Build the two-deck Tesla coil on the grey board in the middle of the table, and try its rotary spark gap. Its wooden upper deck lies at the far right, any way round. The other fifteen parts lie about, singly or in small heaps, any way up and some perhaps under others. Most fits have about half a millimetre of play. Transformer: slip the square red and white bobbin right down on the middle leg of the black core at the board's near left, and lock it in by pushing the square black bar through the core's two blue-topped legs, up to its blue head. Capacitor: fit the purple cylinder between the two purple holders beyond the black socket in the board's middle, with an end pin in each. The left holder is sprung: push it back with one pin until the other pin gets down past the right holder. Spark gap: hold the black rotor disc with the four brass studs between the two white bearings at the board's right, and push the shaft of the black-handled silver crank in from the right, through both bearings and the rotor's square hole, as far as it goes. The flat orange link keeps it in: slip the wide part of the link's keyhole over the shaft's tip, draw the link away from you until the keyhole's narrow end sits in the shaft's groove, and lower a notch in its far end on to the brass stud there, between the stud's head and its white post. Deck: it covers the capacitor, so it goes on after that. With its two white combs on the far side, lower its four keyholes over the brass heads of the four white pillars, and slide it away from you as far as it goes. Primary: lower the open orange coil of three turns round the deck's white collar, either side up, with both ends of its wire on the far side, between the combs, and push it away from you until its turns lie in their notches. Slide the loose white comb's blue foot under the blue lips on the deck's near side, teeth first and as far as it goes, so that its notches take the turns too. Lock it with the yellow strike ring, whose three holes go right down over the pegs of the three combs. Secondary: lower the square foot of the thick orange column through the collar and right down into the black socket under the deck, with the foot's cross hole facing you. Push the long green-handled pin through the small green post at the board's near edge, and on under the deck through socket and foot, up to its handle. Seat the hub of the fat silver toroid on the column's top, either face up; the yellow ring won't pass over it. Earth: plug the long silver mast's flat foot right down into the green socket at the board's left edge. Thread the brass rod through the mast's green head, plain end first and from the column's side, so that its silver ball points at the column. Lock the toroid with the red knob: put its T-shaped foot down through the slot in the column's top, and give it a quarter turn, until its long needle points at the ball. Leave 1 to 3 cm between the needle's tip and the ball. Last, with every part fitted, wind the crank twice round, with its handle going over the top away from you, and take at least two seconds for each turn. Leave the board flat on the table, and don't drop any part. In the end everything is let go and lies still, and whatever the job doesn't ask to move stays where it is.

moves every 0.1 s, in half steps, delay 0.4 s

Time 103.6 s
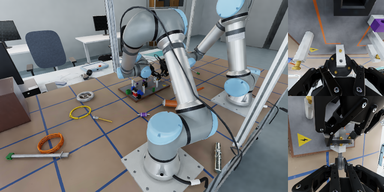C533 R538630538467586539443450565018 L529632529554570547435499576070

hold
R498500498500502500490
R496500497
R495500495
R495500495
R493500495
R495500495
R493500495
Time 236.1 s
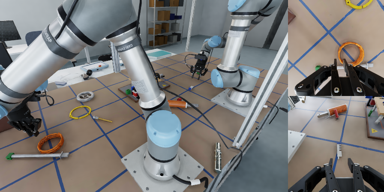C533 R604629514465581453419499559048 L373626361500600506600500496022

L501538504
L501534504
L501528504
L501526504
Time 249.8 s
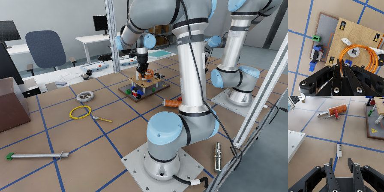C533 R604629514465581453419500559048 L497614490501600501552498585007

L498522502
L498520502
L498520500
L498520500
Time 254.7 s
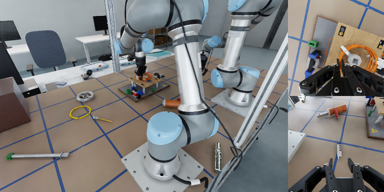C533 R604629514465581453419500559048 L493620494501600500552499585007

hold
hold
hold
hold
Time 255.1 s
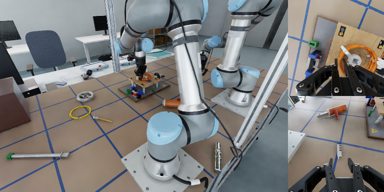C533 R604629514465581453419500559048 L493620494501600500552499585019

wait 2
L500488500
L500476500
L500464500
L500454502
L500450500
L500448500
L500448500
L500446502
L500446502
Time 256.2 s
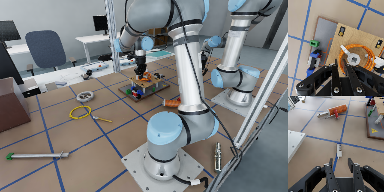C533 R604629514465581453419500559048 L493617494501600500552500585019

L500446502
L500448500
L500448500
L500448500
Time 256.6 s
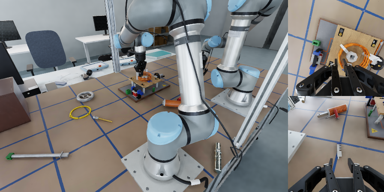C533 R604629514465581453419500559048 L493611494501600500552500585019

L500448500
L500446500
L500446502
L500446502
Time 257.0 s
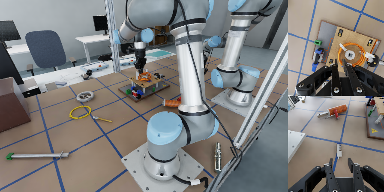C533 R604629514465581453419500559048 L493605494501600500552500585019

L500458502
L502470500
L502480500
L502488500
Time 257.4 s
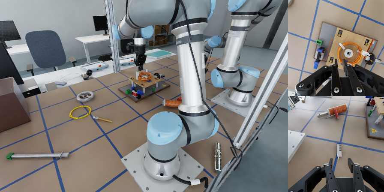C533 R604629514465581453419500559048 L493599494501600500552500585019

L502492500
L500494500
L500496500
hold
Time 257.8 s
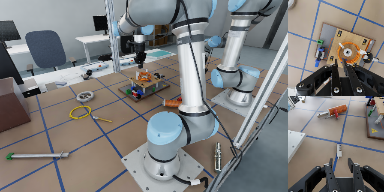C533 R604629514465581453419500559048 L493596494501600500552500585019

hold
hold
hold
hold
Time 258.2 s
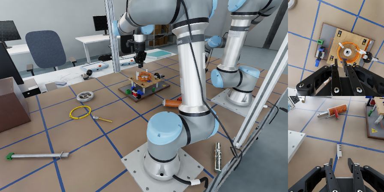C533 R604629514465581453419500559048 L493596494501600500552500585019

L496502499
L482506497500502500500
L463512491500506500500
L436522482500512500500
L412532472500518500500
L387540461500524500500
L365548449500528500500
L347554435500534500500
L333558423500536500500
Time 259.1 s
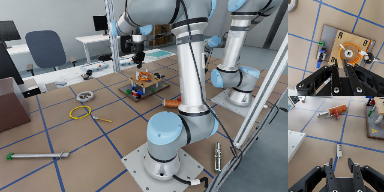C533 R604629514465581453419500559048 L488597493501600500555499584019

L325564409500540502500
L320566396500542502500
L320568384500544502500
L322570372500546502500
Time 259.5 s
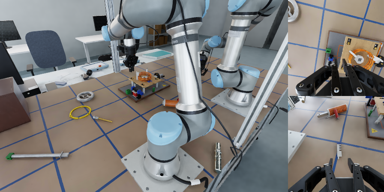C533 R604629514465581453419500559048 L472603487501600500565499576019

L328570363500546500500
L335568356500546500500
L346566352500544500500
L361562351500544500500
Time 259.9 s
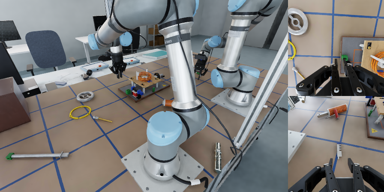C533 R604629514465581453419500559048 L450610474500600500577500563019

L375560351498542500500
L390556358498538500500
L404550367498536500500
L420544380500530500500
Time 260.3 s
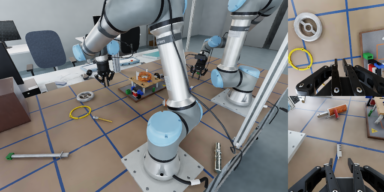C533 R604629514465581453419500559048 L430618457500600500588500548019

L436538395500526500500
L451530414500522500500
L464522439500516500500
L479514460500510500500
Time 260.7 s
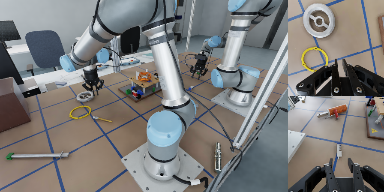C533 R604629514465581453419500559048 L417625441500600500594500533019

L488508477
L494504487
L497502493
L499502496
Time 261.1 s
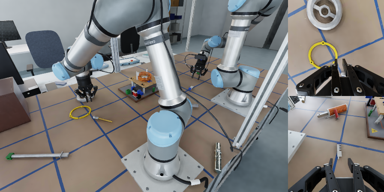C533 R604629514465581453419500559048 L412628431500600500597500525019

hold
hold
hold
hold
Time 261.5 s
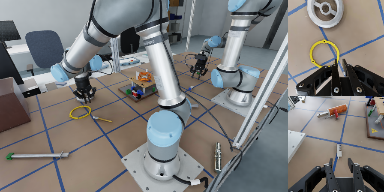C533 R604629514465581453419500559048 L411628430500600500597500524019

R495510495500500500491
R492520490500500500491
R488528486500500500491
R485532481
R485532481
R485532481
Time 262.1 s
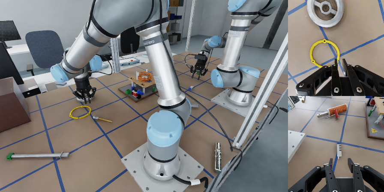C533 R604630514465581453419499559048 L411629430500600500597500524019

R487530483
R489526484
R490524486
R490522486
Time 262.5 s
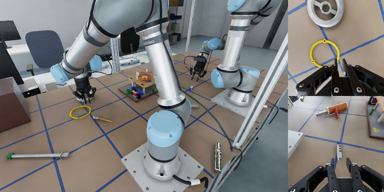C533 R602633512465581453419499559039 L411629430500600500597500524019

R494516489
R494514491
R494514491
R494514491
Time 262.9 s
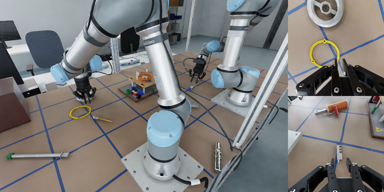C533 R601636510465581453419499559039 L411629430500600500597500524019

R494514491
R494512491
R496512491
R495510493
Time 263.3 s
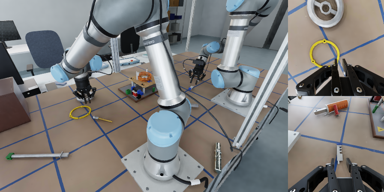C533 R600638509465581453419499559039 L411629430500600500597500524019

R495510493
R495510493
R495508493
R497508493
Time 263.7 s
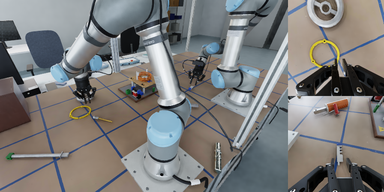C533 R600640508465581453419499559039 L411629430500600500597500524019

R497508495
R497508495
R497508495
R497508495
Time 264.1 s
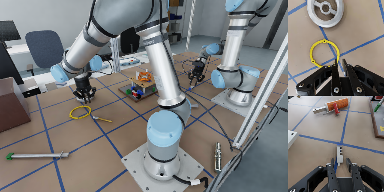C533 R599641508465581453419499559039 L411629430500600500597500524019

R497508493
R497508493
R497508493
R497506495
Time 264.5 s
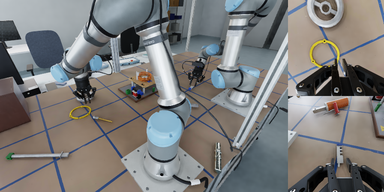C533 R599641507465581453419499559039 L411629430500600500597500524019

R497504495
R498502498
hold
hold
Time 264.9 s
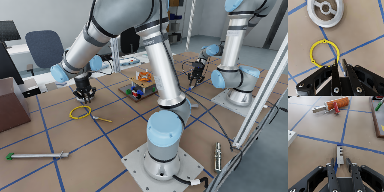C533 R599642507465581453419499559039 L411629430500600500597500524019

hold
R498500498500498500462
R498500498500500500462
R500500500500500500462
hold
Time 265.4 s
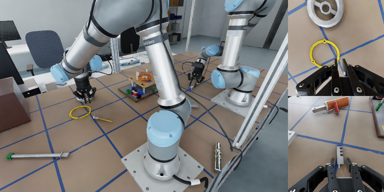C533 R598642507465581453419499559039 L411629430500600500597500524019

R500500500500500500476
R500500500500500500482
R500500500500500500482
R500500500500500500482
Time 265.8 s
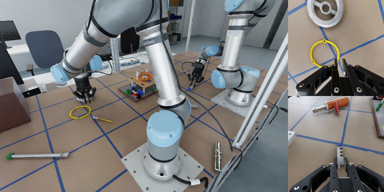C533 R598643506465581453419500559018 L411629430500600500597500524019

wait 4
R500488500
R500476500
R500472500
R499464504
R499460504
R500454502
R502458502
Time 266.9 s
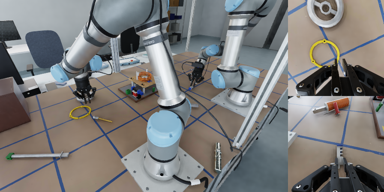C533 R598641506465581453419500559018 L411629430500600500597500524019

R502468502
R502478502
R502488502
R500494502
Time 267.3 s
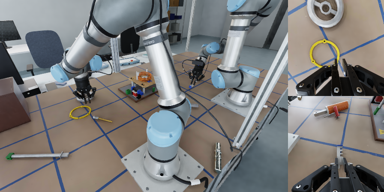C533 R598636506465581453419500559018 L411629430500600500597500524019

R500496502
hold
hold
hold
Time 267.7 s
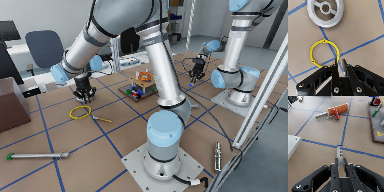C533 R598634506465581453419500559018 L411629430500600500597500524019

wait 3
R500500500500500498490
R500498502497498493490
R499496504494498487490
R497492506489498480490
R495490507487498471490
R490486510485496461490
R485480514484496452490
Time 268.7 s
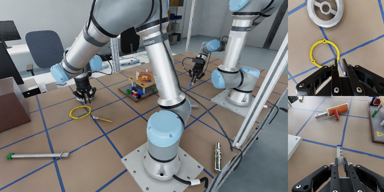C533 R598633507467582453419501558018 L411629430500600500597500524019

R478476518486494443490
R470472521490494435490
R461466525495492428490
R450462528502490423490
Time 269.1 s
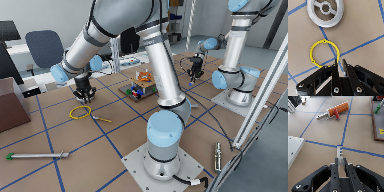C533 R597632508478582448419515557018 L411629430500600500597500524019

R438458529509490418490
R424454529519488416490
R408450526528486416490
R392446521540484416490
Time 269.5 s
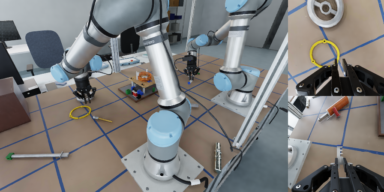C533 R594628510503583444425539553018 L411629430500600500597500524019

R377442516549482420490
R362440507558480425490
R350438497567478433490
R338438485574476440490
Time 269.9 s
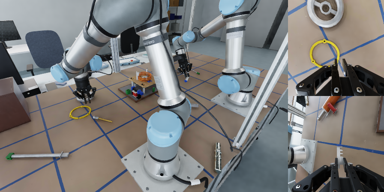C533 R584623514535580451440559554018 L411629430500600500597500524019

R330438471580474450490
R323438455584472461490
R321440443585470471490
R324442429583470481490
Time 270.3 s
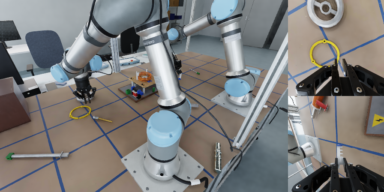C533 R568615515563574475454561564018 L411629430500600500597500524019

R330446418579468488490
R340450410576470496490
R351454406569470500490
R365460406562472505490
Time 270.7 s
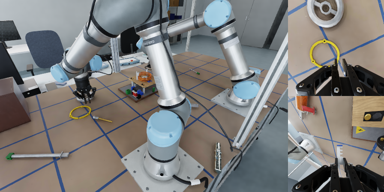C533 R547607510575565508454544577018 L411629430500600500597500524019

R382464409553474508490
R401470419545476510490
R423478431535480508490
R444486449525486507490
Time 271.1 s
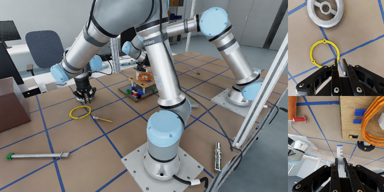C533 R528601499574557537445520581018 L411629430500600500597500524019

R465492467515492505490
R481498482509496504490
R492500490
R497502495
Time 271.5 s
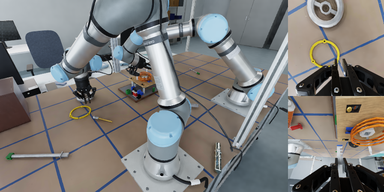C533 R516597490567551553436504577018 L411629430500600500597500524019

hold
hold
hold
hold
